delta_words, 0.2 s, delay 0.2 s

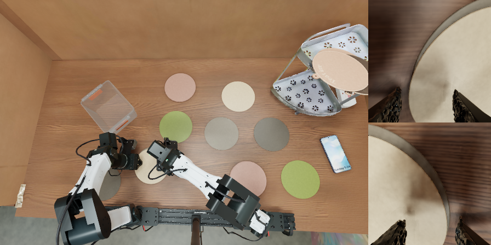R -137 922 66, -27 96 -1, 96 27 -3, 43. L -278 922 72, 28 96 -1, 96 -28 -2, 45. Camera 945, -6 96 27, 100 6 0

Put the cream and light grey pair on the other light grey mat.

R left 5 down 5 near 1 tipaway 0 close 1 L right 5 down 6 tipaway 0 close 1
